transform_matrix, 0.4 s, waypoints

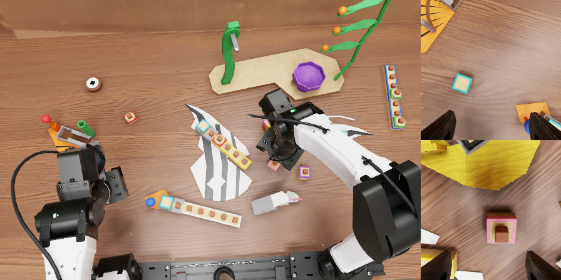R 290 -144 69, 3 0 -100, -64 -77 -2, 58. L 216 280 173, 43 10 -90, 24 -97 1, 58. Camera 44 46 888, 34 -2 -94, -6 -100 0
right matrix: 0.767 -0.641 0.030 0.290 -0.641 -0.767 0.000 -0.144 0.023 -0.019 -1.000 0.069; gripper: 0.058
left matrix: 0.871 0.239 0.430 0.216 0.217 -0.971 0.099 0.280 0.441 0.007 -0.898 0.173; gripper: 0.058

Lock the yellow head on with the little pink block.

right matrix: 0.755 -0.655 -0.015 0.281 -0.656 -0.755 -0.009 -0.151 -0.006 0.016 -1.000 0.055; gripper: 0.057
left matrix: 0.860 0.173 0.480 0.214 0.149 -0.985 0.087 0.293 0.488 -0.003 -0.873 0.178
